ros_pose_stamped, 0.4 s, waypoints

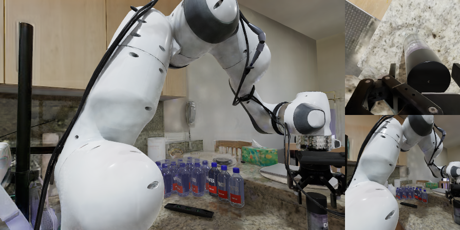R 609 -118 146, 1 0 -100, -49 87 -1, 80. Camera -79 -286 417, 62 79 3, 79 -62 -3
pose: {position: {x: 0.6089, y: -0.1180, z: 0.1456}, orientation: {x: -0.251, y: 0.968, z: -0.003, w: 0.004}}
gripper: {position: 0.0803}

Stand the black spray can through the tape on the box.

pose: {position: {x: 0.6085, y: -0.1169, z: 0.1459}, orientation: {x: -0.252, y: 0.968, z: -0.002, w: 0.005}}
gripper: {position: 0.0400}
